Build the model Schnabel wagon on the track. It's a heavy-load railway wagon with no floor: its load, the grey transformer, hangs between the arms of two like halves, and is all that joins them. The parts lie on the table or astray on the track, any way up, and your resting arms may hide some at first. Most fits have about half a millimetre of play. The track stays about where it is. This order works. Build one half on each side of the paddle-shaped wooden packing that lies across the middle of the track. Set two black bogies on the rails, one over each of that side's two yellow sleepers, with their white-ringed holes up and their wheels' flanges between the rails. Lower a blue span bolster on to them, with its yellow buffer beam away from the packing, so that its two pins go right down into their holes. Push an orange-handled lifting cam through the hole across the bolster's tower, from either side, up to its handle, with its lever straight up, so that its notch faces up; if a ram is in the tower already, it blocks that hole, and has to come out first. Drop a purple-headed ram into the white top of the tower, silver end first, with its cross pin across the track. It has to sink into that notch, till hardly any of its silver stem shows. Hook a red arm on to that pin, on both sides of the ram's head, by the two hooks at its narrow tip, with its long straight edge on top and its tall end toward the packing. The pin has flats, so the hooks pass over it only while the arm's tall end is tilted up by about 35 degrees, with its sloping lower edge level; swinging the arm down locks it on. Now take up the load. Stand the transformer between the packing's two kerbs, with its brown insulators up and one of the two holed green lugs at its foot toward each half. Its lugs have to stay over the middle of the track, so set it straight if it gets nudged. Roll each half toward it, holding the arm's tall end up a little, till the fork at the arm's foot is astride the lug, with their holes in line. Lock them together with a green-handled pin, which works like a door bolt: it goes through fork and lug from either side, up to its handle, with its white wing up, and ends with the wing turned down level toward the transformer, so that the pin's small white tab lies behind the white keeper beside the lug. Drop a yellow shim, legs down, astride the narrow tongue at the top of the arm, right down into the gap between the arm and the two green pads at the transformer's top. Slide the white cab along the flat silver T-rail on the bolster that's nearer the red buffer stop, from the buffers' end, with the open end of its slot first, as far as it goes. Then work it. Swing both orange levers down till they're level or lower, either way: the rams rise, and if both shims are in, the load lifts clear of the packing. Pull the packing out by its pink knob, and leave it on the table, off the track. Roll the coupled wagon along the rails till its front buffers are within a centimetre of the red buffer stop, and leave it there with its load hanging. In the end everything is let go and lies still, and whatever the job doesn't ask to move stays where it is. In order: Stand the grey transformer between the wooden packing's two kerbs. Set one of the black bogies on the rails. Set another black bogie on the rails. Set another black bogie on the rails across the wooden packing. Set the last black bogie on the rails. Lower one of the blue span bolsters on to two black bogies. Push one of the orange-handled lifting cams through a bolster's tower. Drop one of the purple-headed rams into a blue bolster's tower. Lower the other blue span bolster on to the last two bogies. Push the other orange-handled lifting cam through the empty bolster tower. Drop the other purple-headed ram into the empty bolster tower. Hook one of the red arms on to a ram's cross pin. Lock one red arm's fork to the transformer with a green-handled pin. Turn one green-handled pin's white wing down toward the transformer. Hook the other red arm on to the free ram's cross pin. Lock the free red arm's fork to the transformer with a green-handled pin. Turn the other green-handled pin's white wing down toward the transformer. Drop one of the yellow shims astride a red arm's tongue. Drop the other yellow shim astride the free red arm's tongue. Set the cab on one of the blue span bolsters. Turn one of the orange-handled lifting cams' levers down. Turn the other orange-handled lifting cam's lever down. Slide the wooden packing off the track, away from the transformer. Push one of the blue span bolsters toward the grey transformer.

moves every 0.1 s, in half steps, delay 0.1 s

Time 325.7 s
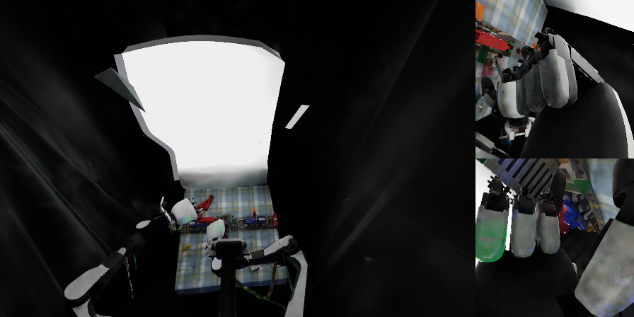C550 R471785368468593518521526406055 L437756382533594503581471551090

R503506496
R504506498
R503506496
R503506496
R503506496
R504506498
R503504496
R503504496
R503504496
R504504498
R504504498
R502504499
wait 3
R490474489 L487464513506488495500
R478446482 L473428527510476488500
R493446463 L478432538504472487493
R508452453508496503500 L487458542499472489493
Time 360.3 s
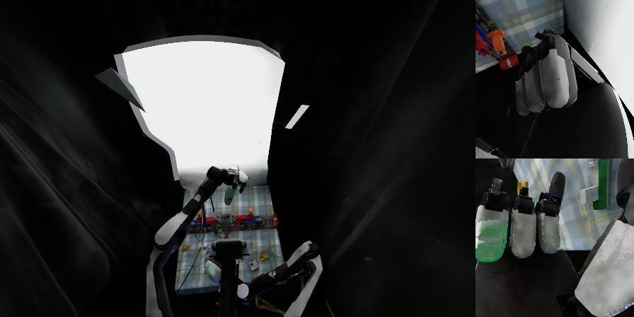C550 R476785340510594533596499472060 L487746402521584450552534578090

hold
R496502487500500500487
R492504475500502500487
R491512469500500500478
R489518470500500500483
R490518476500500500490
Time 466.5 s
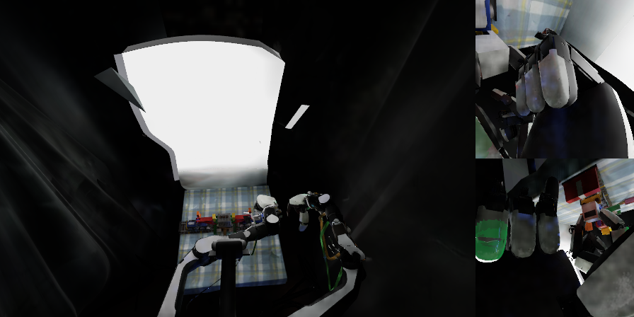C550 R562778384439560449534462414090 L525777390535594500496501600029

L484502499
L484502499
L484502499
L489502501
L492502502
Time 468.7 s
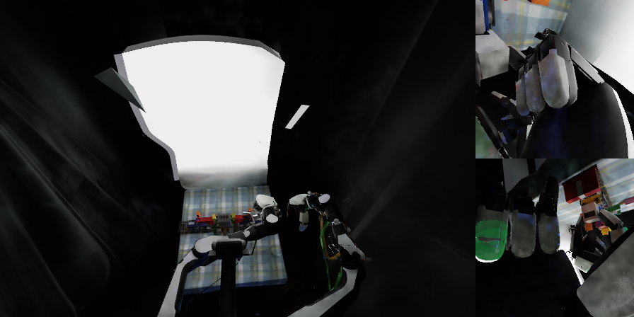C550 R562778384439560449534462414090 L524777390534594501495501600029

L505498497
hold
hold
hold
hold
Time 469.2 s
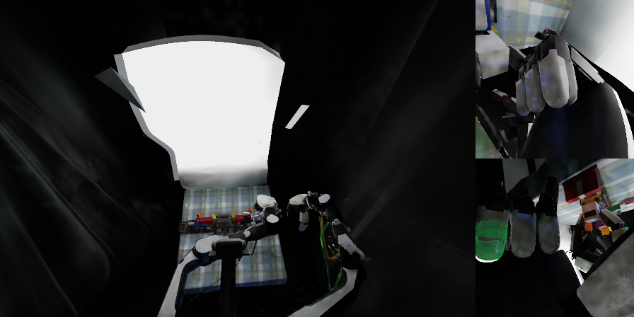C550 R562778384439560449534462414090 L525777390534594500496501600029

hold
R492498502513496498500
R484498504521494496500
R480496496520496499500
R489498496517496498500
R493496499517498498500
R491498500517498498500
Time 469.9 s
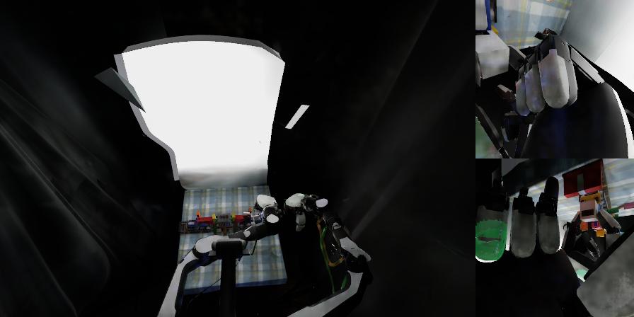C550 R558779386443570457539476411090 L525777390534594500496501600029

R488498499515498499500
R492498497508500498500
R498498496
hold
R504498498
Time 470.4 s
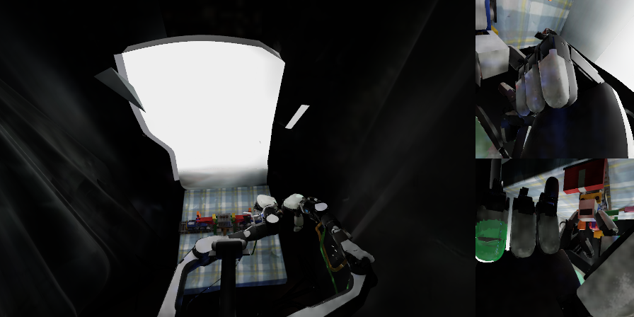C550 R556779386445574461539482410090 L525777390534594500496501600029

hold
hold
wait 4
L494502501
L488504499
L488504499
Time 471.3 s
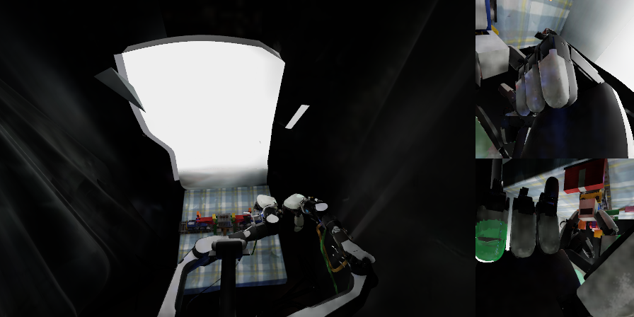C550 R557778385445574461539482410090 L525777390535594500496501600029

L484504499
L482504500
L487504500
L491504500
L494504501
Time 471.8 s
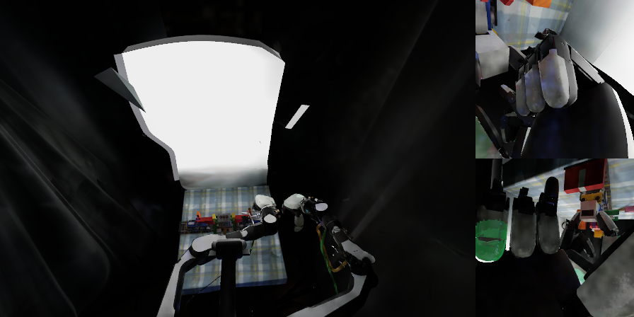C550 R557778385445574461539482410090 L523777390535594500496501600029

L496504500
L496504500
L496504500
L496502500
hold
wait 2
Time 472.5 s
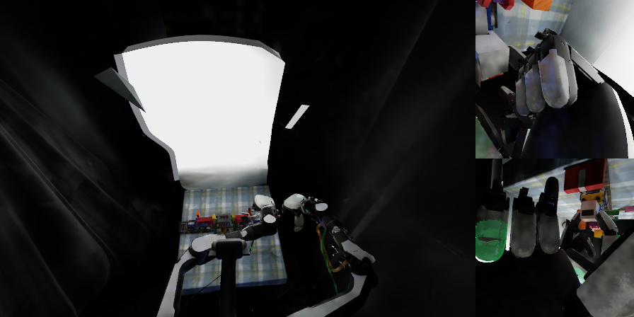C550 R557778385445574461539482410090 L522777390535594500496501600029

hold
L505500502
L512498501
L514498502
L518498500
L521498498
L517498498
L513498498
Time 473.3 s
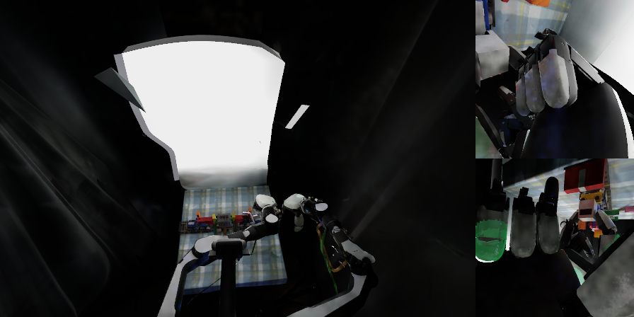C550 R557778385445574461539482410090 L524777390534594501495501600029

L510500497
L508498498
L507498496
L507498496
L505498497
hold
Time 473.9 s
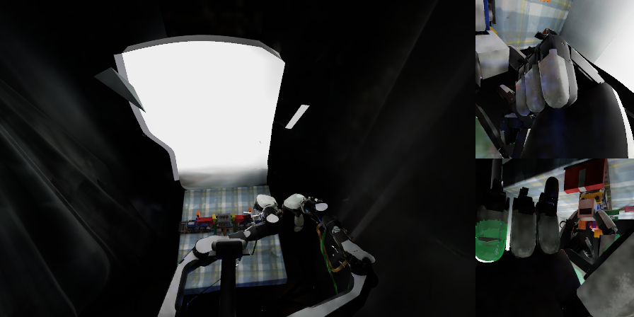C550 R557778385445574461539482410090 L525777390534594500495501600029

hold
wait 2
R528492497
R551486495
R563484496
R548488498
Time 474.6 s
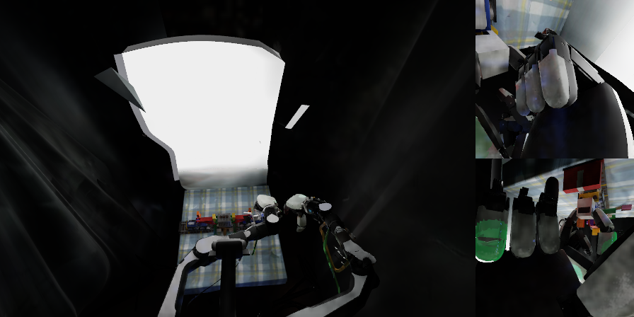C550 R562777384444573461540482410090 L525777390534594500495501600029

R536490496
R530492494
R530494496
R528494497
R524494499
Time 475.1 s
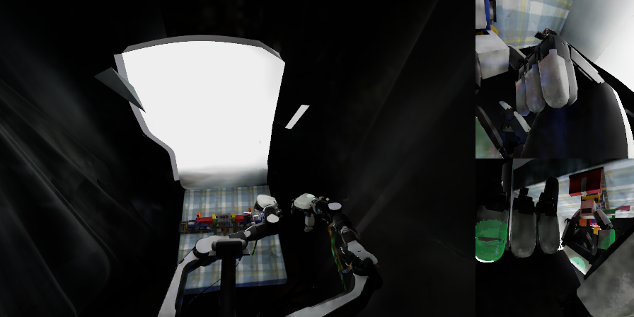C550 R569775384444573461539482410090 L525777390534594500495501600029

R520494499
R519496497
R519496497
R519496497
R513496500
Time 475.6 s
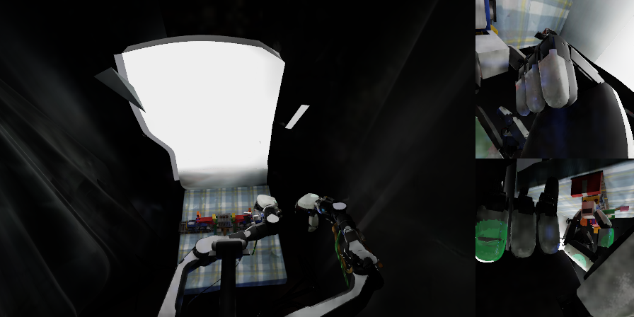C550 R573774383444573461539482410090 L525777390534594500495501600029

R507498501
hold
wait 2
L494502501
L488504499
L487504500
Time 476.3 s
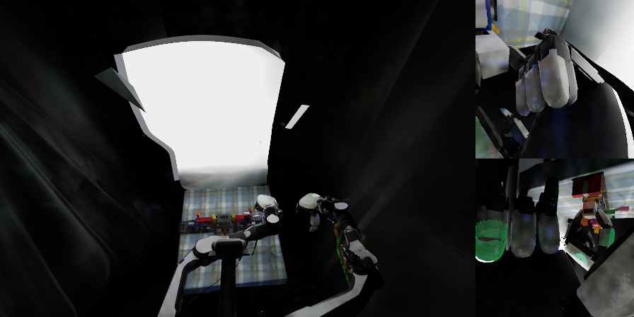C550 R574774383444574461539482410090 L525777390535594500496501600029

L482504500
L480504501
L485504501
L489504501
L494504501
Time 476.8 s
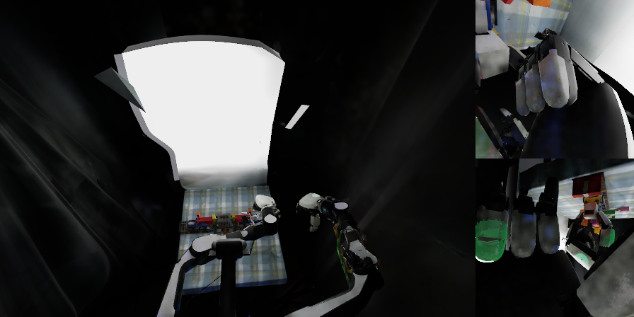C550 R574774383444574461539482410090 L523777390535594500496501600029

L496504500
L496504500
L496504500
L496504502
L496502502
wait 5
L506500499
L513498500
L514498502
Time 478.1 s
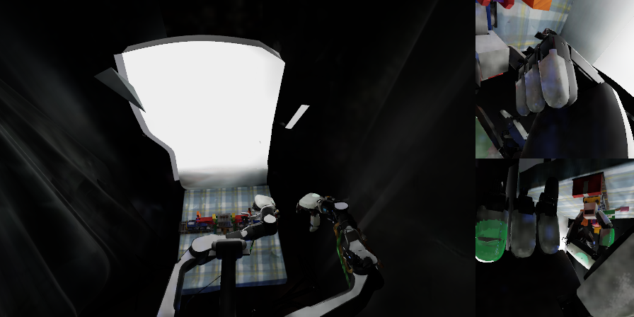C550 R574774383444574461539482410090 L523777390535594500495501600029

L518498500
L520498499
L516498496
L512498496
L509498496
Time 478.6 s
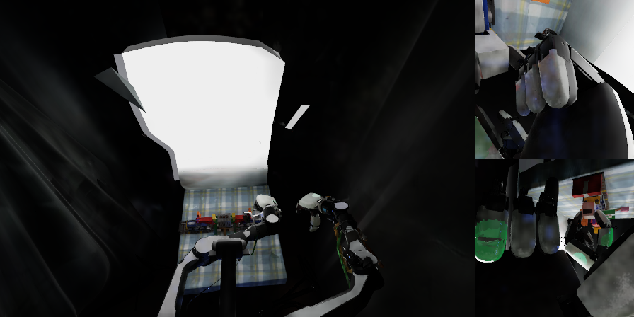C550 R574774383444574461539482410090 L525777390534594501495501600029

L507500496
L507498496
L507498496
L505498497
L504498500
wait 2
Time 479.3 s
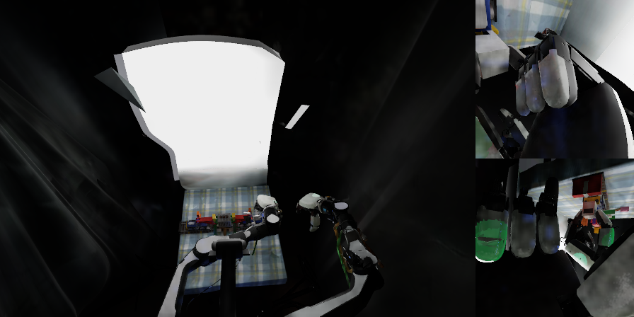C550 R574774383444574461539482410090 L526777390534594500496501600029

hold
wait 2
R472508503
R452514506
R438514506500498504500
R448514504
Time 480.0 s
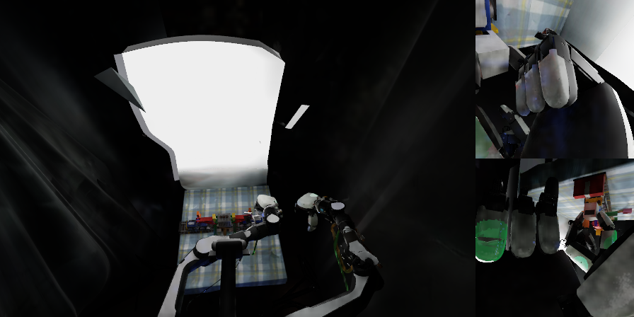C550 R569775384445574462538482409090 L526777390535594500496501600029

R459512503
R466510504
R469508504
R470506504
R474506502
